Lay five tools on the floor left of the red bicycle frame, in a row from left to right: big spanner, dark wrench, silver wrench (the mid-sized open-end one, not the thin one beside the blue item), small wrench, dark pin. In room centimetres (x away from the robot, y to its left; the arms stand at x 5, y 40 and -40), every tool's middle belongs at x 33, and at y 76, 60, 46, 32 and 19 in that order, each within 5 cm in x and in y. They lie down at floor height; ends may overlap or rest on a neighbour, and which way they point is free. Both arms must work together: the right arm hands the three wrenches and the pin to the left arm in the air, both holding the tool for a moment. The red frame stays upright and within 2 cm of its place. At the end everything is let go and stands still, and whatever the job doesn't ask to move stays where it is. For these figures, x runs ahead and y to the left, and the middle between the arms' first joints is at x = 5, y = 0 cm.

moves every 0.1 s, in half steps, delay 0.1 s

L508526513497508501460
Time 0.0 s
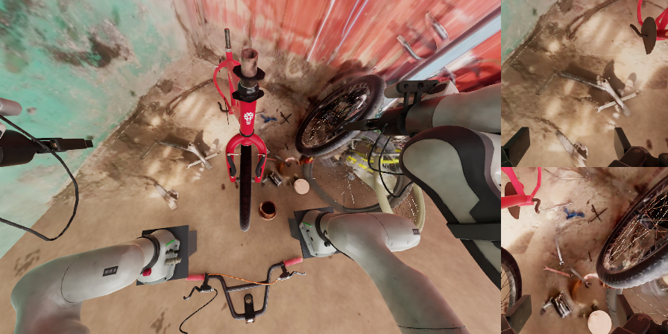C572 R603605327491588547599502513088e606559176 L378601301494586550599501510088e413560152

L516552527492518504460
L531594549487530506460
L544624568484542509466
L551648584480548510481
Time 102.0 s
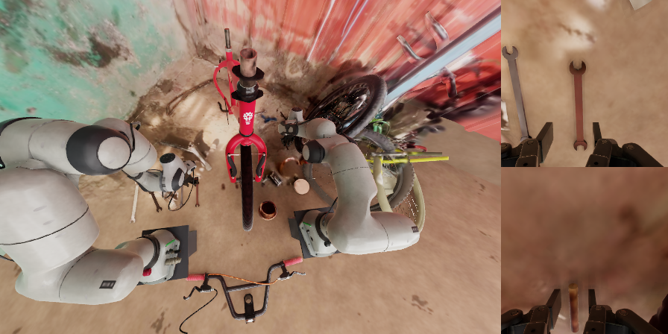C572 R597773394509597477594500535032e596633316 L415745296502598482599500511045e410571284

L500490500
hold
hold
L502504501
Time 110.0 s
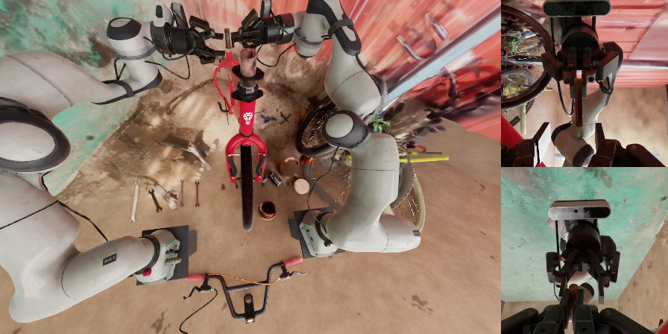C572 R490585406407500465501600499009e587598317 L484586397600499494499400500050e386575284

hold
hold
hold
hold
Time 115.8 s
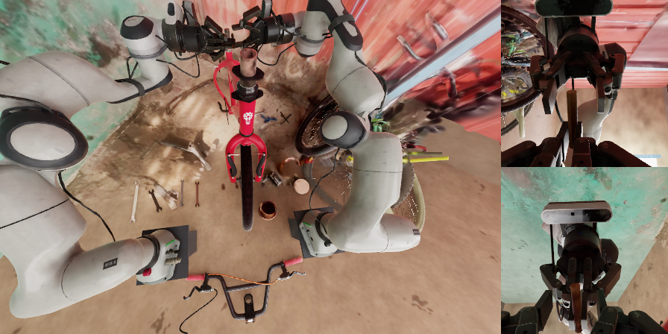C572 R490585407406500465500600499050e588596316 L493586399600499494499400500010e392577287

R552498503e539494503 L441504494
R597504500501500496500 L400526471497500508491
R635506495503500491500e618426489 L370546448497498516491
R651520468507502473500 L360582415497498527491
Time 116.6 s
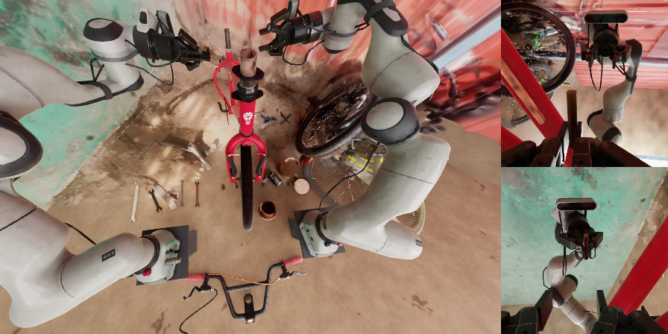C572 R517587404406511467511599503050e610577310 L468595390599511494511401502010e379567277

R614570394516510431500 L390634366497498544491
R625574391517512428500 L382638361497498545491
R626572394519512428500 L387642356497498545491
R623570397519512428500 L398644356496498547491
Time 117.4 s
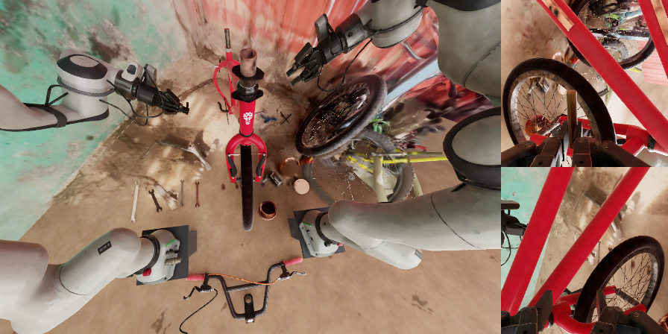C572 R548602376427564476563577511050e612541276 L440634357586550490551414508010e380546255

R516510497508502488500 L469670360500498555491
R510506508506500494500 L477670360500500555491
R508502513506500496500 L489672363499500557491
R507498515506500496500 L499670364499502557491
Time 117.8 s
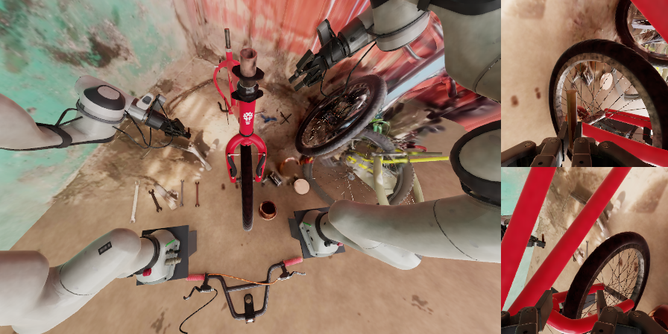C572 R550604373431569478568572512050e609537270 L436659339571570489571430510010e388540249

R504496512 L509670367497502556491
R501494509 L514666369497500556491
R498492506 L520664371496500554491
R496492505 L523666375497500552491
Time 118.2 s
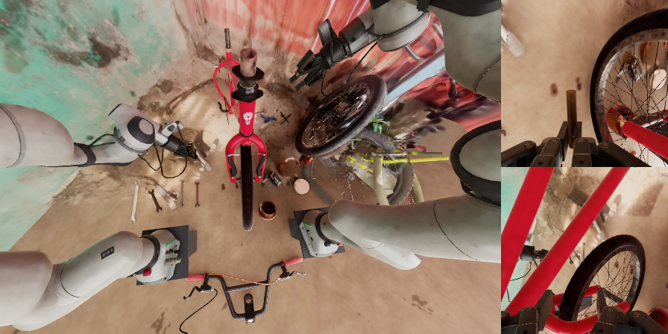C572 R551605374432570480569571513050e609537270 L438684322548587488587453510010e394539250

R495494502 L528670378495500549491
R496498501 L532676380494500547491
L532682384493498544491
L531684388494498542491
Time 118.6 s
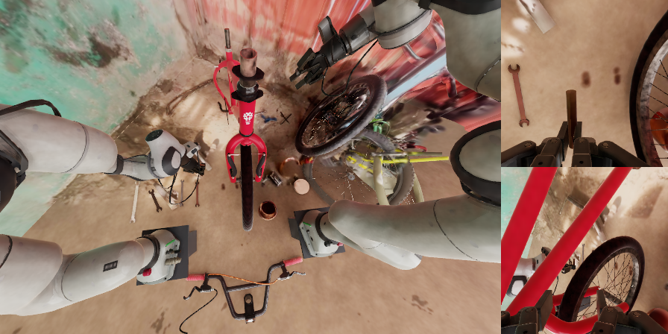C572 R551603374432571481569571514050e609537270 L443707305524596485597478511010e403545260

L522690402496500537491
L517694417498500531491
L507694443500500519491
L497694461499500510491
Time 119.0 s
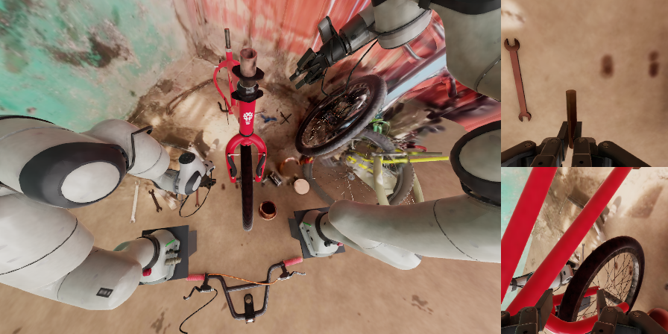C572 R551603374432571480569571514050e609537270 L448729291507598483599495512010e422558273

L490670475
L485644482
L485592488
L490548492
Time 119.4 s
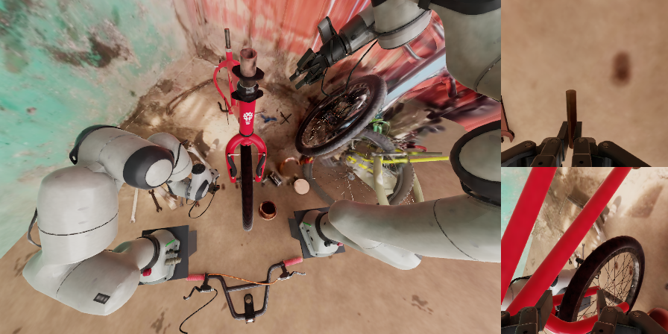C572 R551604374432571480569571514050e609537270 L448756287503598482599500512010e432582284

L492516493
L492500493
L489494490
L486496485
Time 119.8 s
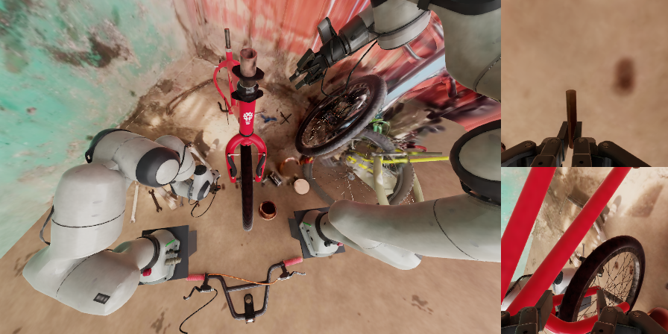C572 R551604374432570480569571513050e609537270 L449761288503598483599499513010e433588286

L486496485
L488496485
L490494486
L494494492
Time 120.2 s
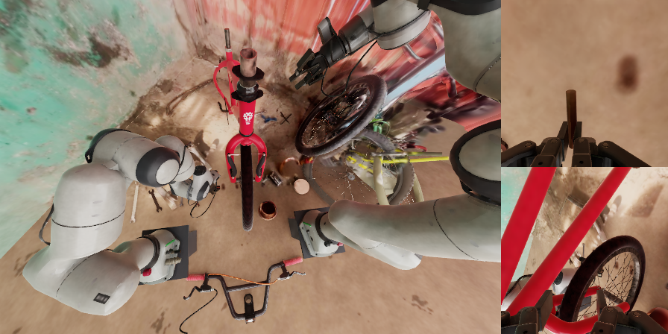C572 R551604374432570480569571513050e609537270 L448761286502598483599500512010e433588286

L497494497
L500496500
L501496503
L501496503
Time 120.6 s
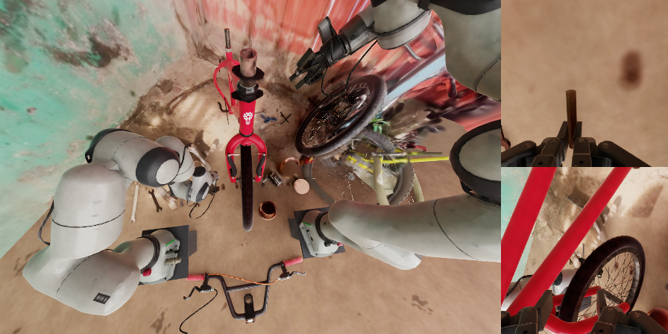C572 R551604374432570480569571514050e609537270 L447761285502598483599500512010e433588286

L501496503
hold
hold
hold
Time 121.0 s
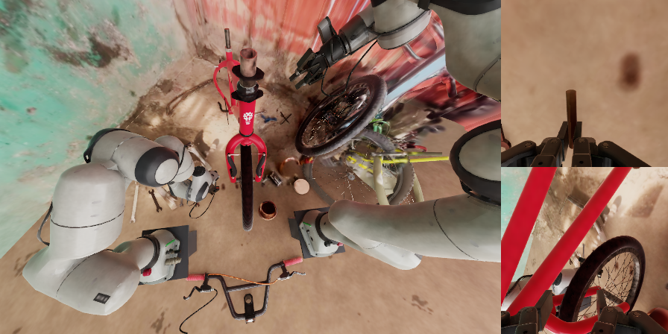C572 R551604374432570480569571514050e609537270 L447760286502599483599500512010e433588286

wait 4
L503516499
L503532499
L503546499
L503562499
L503570503
L504572508
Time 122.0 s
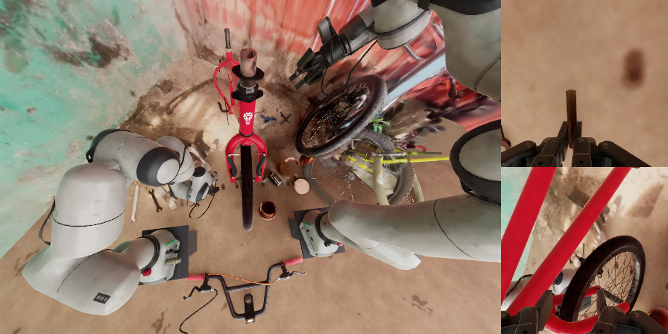C572 R551604374432570480569571514050e609537270 L447762284502598482599500511009e433590287

L505566510
L504558514
L504548514
L501542515
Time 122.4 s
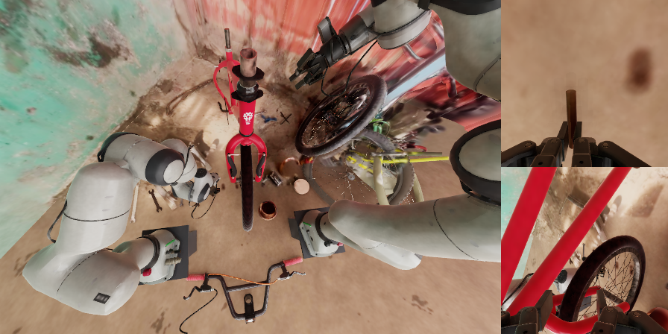C572 R551604374432570480569571514050e609537270 L447768284502598481599500512009e433595288

L500536513
L500532513
L498528512
L498528512
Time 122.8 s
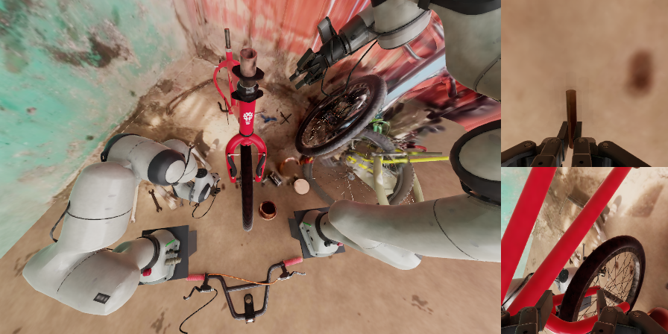C572 R551604374432570480569571514050e609537270 L447769284502598481599500512009e433597288

L498528512504500501536
L498528512504500501536
L499526510504500501536
L498520506504500501525
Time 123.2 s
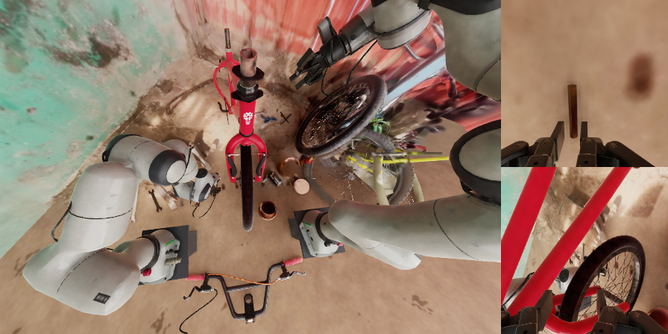C572 R551604374432570480569571513050e609537270 L447771285503598482599500512027e433598288

L499512502502500501513
hold
hold
L501492503
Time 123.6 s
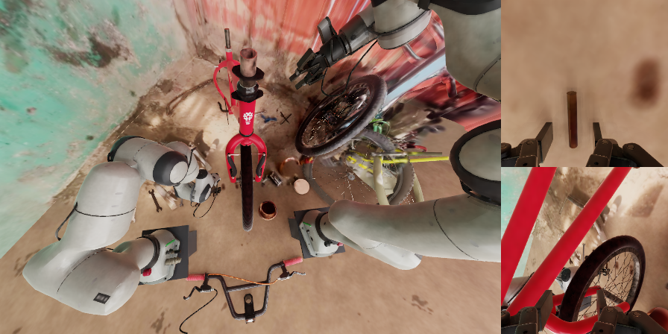C572 R551604374432570480569571513050e609537270 L447774285503598482599499512046e433601289

L500492500
L500492500
L498492499
L498492499
L498492499
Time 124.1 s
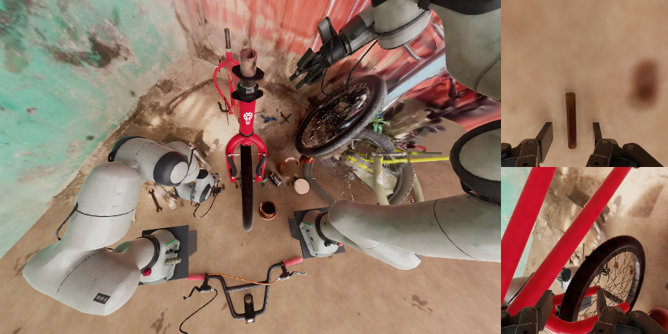C572 R551604374432570480569571513050e609537270 L447774286503598483599499512046e434601289

L498468499
L499446497
L497406497
L495374496
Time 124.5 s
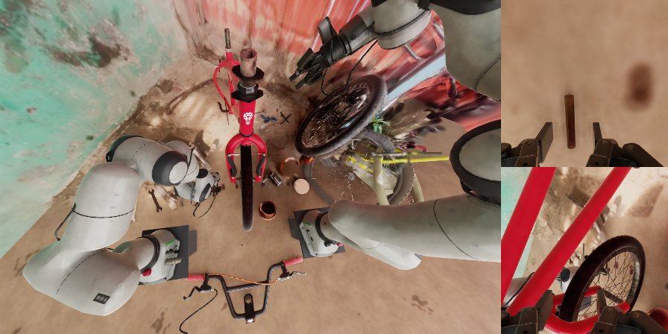C572 R551604374432570480569571513050e609537270 L448771287503599484599499511046e434598288

L492340497
L492318499
L492316499495498502500
L491324497495496502500
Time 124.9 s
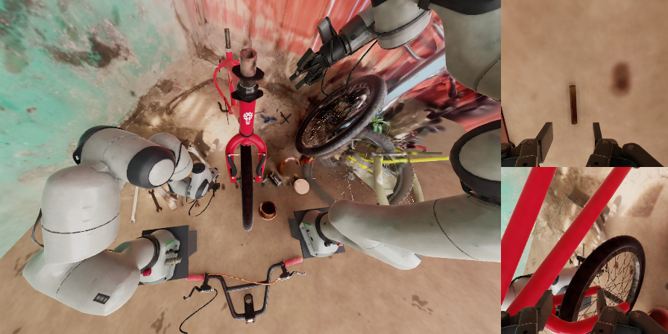C572 R551604374432570480569571513050e609537270 L448752291502599485600499509046e432580283

L490352492496494501500
L489380490496494501500
L492426487496494501500
L492460487496492501500
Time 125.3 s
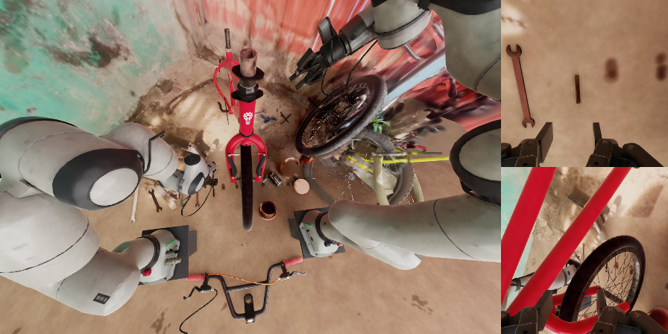C572 R551604374432570480569571513050e609537270 L447731292502599484600500508046e428560272

L496486488496492501500
L498498489496492501500
L499500491496492499500
L500500494496494499500
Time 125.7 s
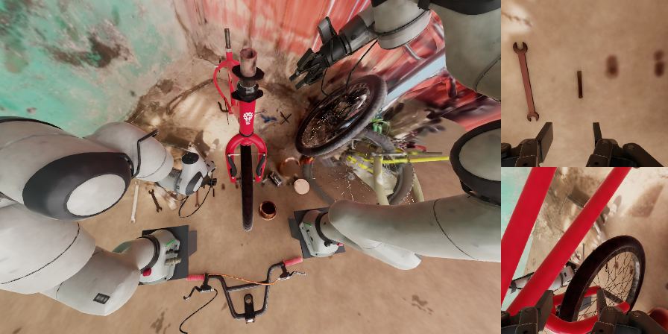C572 R551604374432570480569571513050e609537270 L447728291501599484600500509046e426557269

L499500496496494499500
hold
L504500499
L506500500
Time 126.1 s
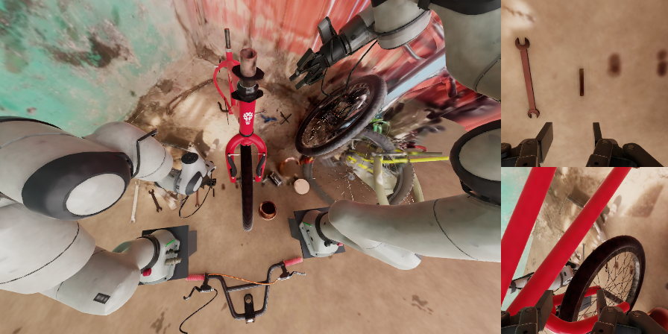C572 R551604374432570480569571513050e609537270 L446728291501598483599501511046e426556269

L506500502
hold
hold
hold
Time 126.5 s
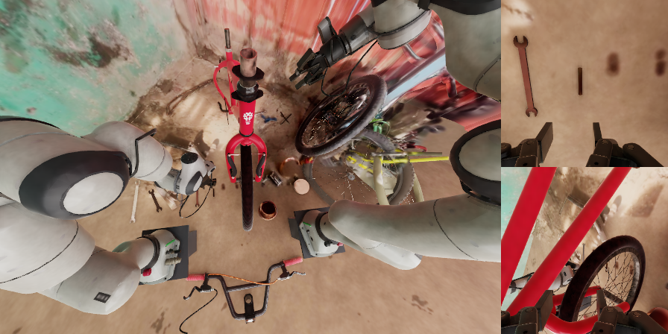C572 R551604374432570480569571513050e609537270 L447728291502598482599500512046e426556269

hold
hold
hold
hold
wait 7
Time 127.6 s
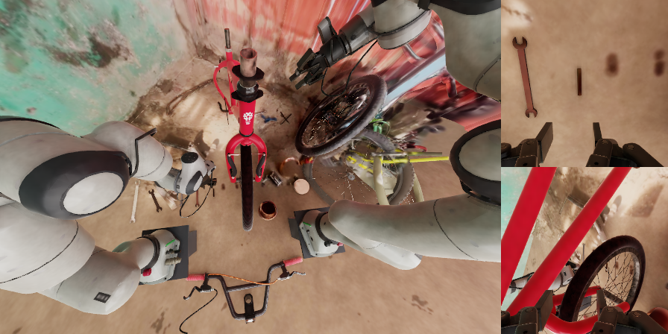C572 R551604374432570480569571513050e609537270 L447728291502598482599500512046e426556269

done
